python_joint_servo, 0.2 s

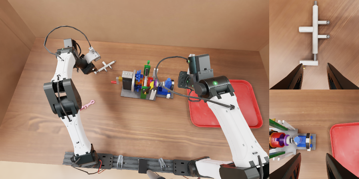R joints 18 88 88 -57 10 17, 375 -160 254, 56 -1 -83, -3 -100 -1, 41. L joints 16 135 115 -57 24 62, 507 329 69, 32 -34 -88, -74 -67 -1, 39. Camera 36 57 868, 40 1 -92, 7 -100 2
right.servo_j([0.318, 1.537, 1.532, -1.001, 0.181, 0.296])
right.gripper.move(0.041)
left.servo_j([0.273, 2.353, 1.999, -0.989, 0.418, 1.081])
left.gripper.move(0.039)

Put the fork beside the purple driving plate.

right.gripper.move(0.042)
left.servo_j([0.275, 2.376, 2.023, -0.991, 0.459, 1.094])
left.gripper.move(0.040)
